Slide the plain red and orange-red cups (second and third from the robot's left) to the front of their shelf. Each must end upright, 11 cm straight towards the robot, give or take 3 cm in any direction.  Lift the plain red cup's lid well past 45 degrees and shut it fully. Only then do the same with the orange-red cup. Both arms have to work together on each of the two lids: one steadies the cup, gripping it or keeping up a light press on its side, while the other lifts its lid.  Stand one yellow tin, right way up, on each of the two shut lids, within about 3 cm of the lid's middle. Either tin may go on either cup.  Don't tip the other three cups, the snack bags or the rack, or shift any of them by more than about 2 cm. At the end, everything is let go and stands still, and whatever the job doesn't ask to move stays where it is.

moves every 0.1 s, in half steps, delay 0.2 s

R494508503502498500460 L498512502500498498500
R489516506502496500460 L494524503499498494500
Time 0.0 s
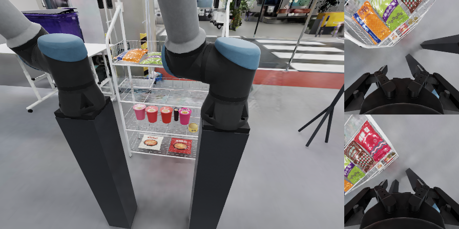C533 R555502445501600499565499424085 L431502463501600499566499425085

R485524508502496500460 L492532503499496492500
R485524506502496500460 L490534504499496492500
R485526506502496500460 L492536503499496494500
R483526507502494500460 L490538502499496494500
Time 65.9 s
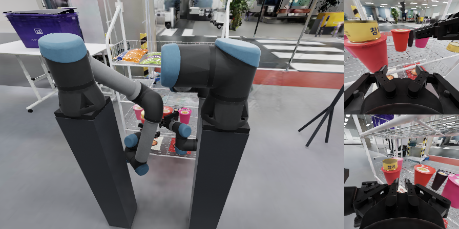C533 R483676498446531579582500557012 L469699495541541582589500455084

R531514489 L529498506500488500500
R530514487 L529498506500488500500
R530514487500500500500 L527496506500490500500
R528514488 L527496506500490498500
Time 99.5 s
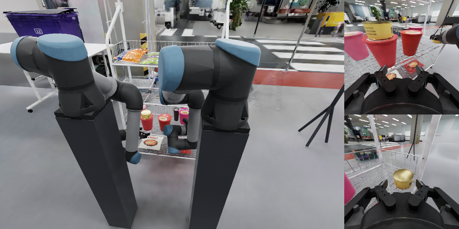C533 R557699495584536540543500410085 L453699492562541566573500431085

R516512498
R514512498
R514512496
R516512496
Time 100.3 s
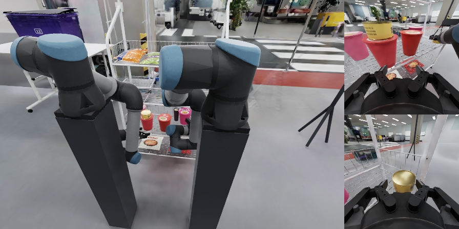C533 R561701497584536540543500410085 L453699492562541566573500431085

R509510493
R509510495
R509510495
R509510495
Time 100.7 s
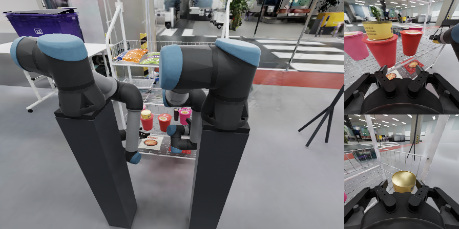C533 R562701498584536540543500410085 L453699492562541566573500431085

R509510493
R509510493
R509508493
R509508493
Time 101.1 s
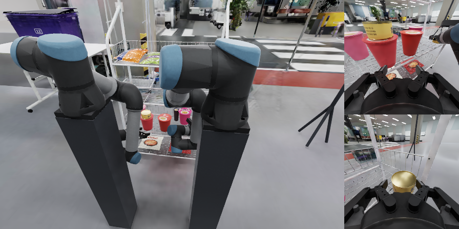C533 R563702498584536540543500410085 L453699492562541566573500431085

R507508493
R507510493
R509510495
R509510493
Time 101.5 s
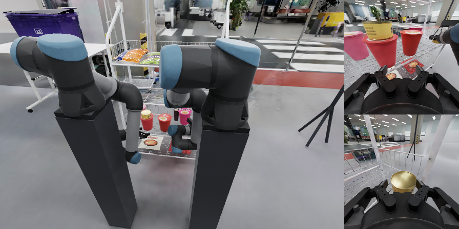C533 R564702499584536540543500410085 L453699492562541566573500431085

R507508493
R503508491
R503508491
R503506493
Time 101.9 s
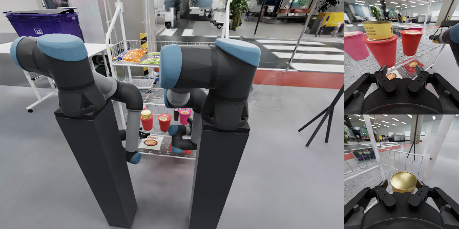C533 R565702499584536540543500410085 L453699492562541566573500431085

R501504496
hold
hold
hold
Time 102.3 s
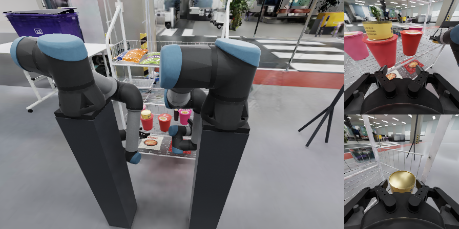C533 R565703498584536540543500410085 L453699492562541566573500431085

hold
R500500500500500500460
R500500500500500500460
R500500500500500500460
R500500500500500500460
R500500500500500500460
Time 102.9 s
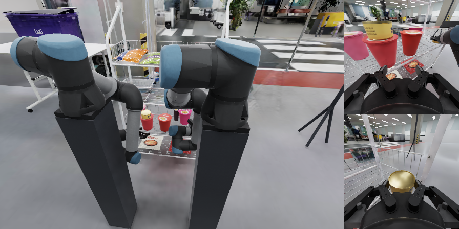C533 R565703498584536540543500410071 L453699492562541566573500431085

R500500500500500500460
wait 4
R492490499500498500490
R486480498500496500490
R480472499
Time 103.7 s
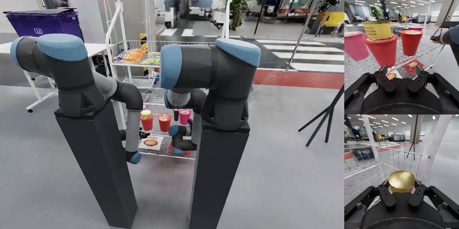C533 R565703498584536540543499410071 L453699492562541566573500431085

R480468503502496500490
R479466505502496500490
R479464505502494500490
R485474508
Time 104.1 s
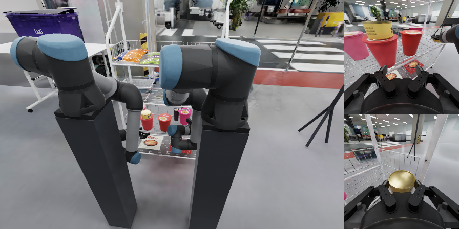C533 R562700496583536542545499411071 L453699492562541566573500431085

R481478511502492502490
R476480514502488502490
R468476515502484500490
R468476515502482500490
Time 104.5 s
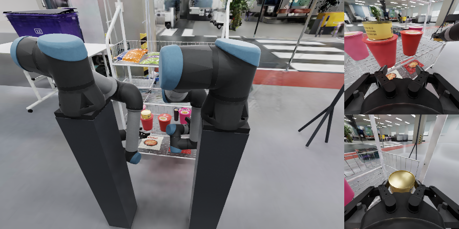C533 R559696496582536545548499412071 L453699492562541566573500431085

R468476515502482500490
R476480512502486500490
R474480514502488500490
R474478514502486500490
